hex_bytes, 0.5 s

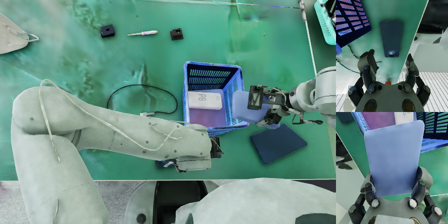R 377 697 204, -30 95 6, 21 1 98, 104. L 111 770 53, 0 100 0, 6 0 -100, 79. Camera 853, 9 96 26, 100 -10 0

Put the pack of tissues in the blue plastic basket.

D4D9C99DD84C8076E731780080080080080080059D
